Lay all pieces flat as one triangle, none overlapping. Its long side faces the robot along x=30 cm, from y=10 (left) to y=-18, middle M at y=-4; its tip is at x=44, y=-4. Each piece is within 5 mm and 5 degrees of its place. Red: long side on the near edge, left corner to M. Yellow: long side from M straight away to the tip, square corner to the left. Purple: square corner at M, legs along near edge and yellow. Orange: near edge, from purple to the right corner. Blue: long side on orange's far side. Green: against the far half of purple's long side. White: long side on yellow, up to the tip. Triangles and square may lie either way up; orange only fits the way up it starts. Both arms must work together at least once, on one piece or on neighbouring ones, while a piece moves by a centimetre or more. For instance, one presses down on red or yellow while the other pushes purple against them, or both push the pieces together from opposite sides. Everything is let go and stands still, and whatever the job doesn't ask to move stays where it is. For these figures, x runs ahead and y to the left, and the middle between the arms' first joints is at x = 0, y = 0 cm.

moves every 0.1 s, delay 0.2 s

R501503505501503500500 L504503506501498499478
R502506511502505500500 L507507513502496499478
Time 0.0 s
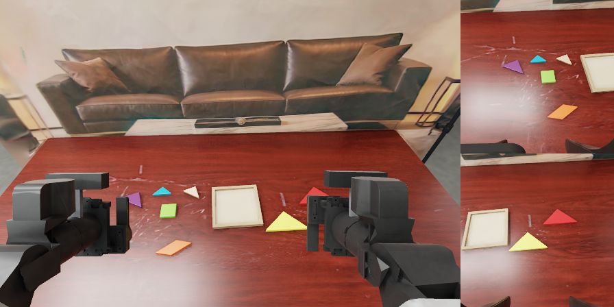C542 R548619321504569573600500495074 L435620321501566575600498500074

R505512520503510501500 L513513524504492498490
R507519527503514501500 L517521533504489497510
R506524524501514501500 L513525529503489497500
R506528524500515501500 L511528530503487497500
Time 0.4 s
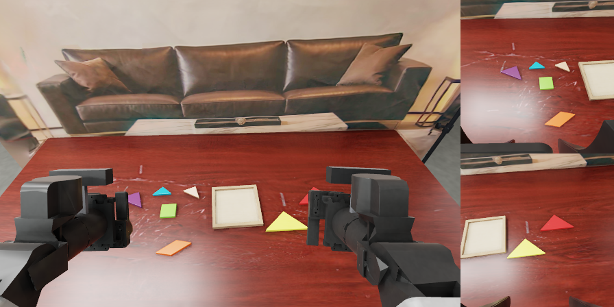C542 R550618326508564576599500489074 L439620327500562579600497502053

R508527526501517502500 L511526532504485496500
R509526529503518502500 L515524537506485496500
R510528531503519501500 L517527539506485496500
R509529531503519501500 L515526539506484496500
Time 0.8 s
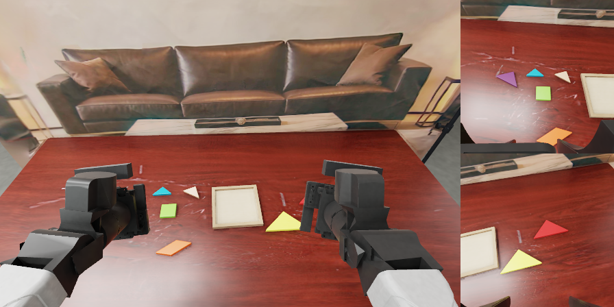C542 R551623334518563576597502475074 L444626336494559581599494512052

R509528530503519501500 L514525539507484496500
R509527531504519501500 L514522540508483497500
R510523532505520500500 L516516542509483497500
R510519533506520500500 L517512543510484496500
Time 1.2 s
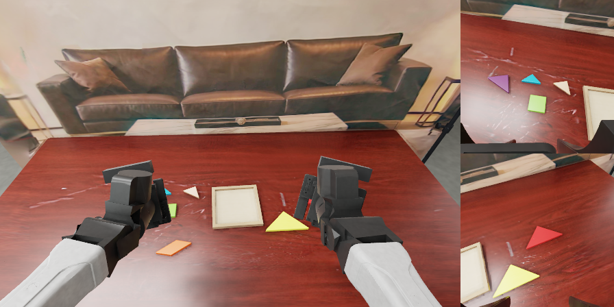C542 R553631343530561573592503460074 L450636347485556581597491524052

R510515534507520500500 L516512542510484496500
R510514534508520500500 L515515541510483497500
R510515533507520500500 L515518539509483497500
R509518533506520500500 L516521538508484498500
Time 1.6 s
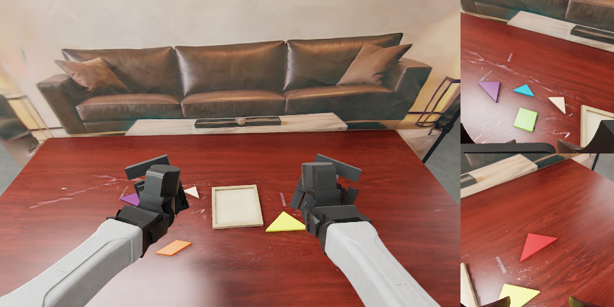C542 R556637352543558570583504445074 L456640360476550583592486535052

R509520532505520499500 L516521537507484498500
R509521530505519499500 L514521536507484498500
R509523529504520499500 L515522536507484498500
R509524529504520499500 L515524534507484499500
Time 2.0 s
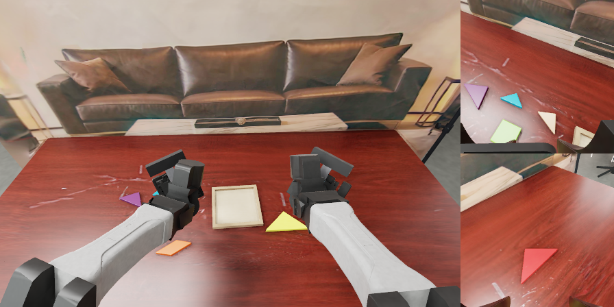C542 R558641363555553564573507432074 L463645372466544583587481546052

R509524527503519499500 L514525532506484499500
R509528525501521498500 L511532524502486501500
R510531523500521498500 L506537516499488502500
R509530518499519498500 L502537508496490503500
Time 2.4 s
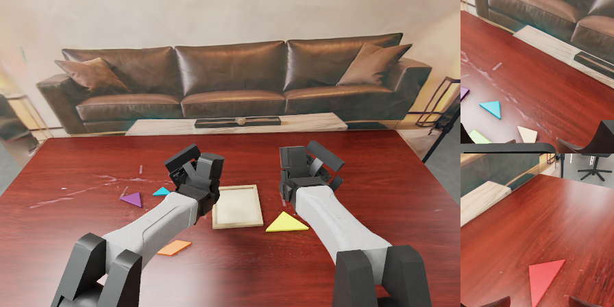C542 R561645375566548558560513421074 L469648385456537582580473554052

R507535508496515497500 L497537500494493504500
R507535500493512497500 L496535495493495504500
R505534498493510497500 L496531492493497504500
R504532498493508498500 L497529493494498503500
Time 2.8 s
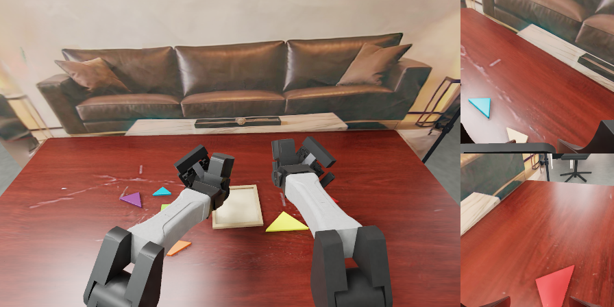C542 R562649383574546550548516414074 L470654389451536579576474559052

R503528495493506498500 L498526494495498503500
R501527493493504498500 L499524494495498503500
R501526491493503498500 L499524494495498503500
R500527492493502498500 L499523494495499503500
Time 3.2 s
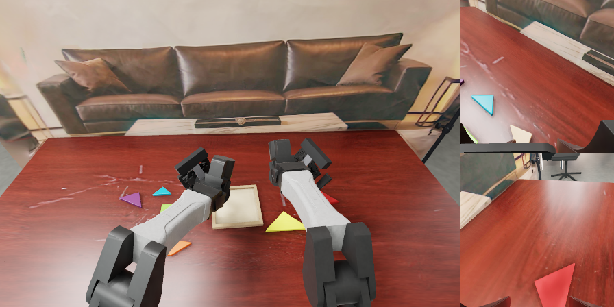C542 R564653385577546544542514410074 L470656388450537578576475561052

R500528493493502498500 L499521495495499502500
R499529493492502498500 L499520495495499502500
R499527493493501498500 L499520495495499502500
R499523493494501499500 L499520495495499502500
